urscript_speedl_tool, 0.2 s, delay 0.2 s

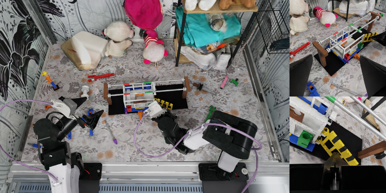R 58 883 436, -22 20 95, 81 -51 30, 0. L -230 730 371, 63 -2 78, 78 0 -63, 89. Camera 963, -3 87 49, 100 3 0

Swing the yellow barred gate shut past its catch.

speedl(in_tool([-0.042, -0.006, 0.055, 0.70, 0.30, -0.20]), a=5) # right
rq_move(255) # right
speedl(in_tool([0.000, 0.000, 0.000, 0.00, 0.00, 0.00]), a=5) # left
rq_move(0) # left
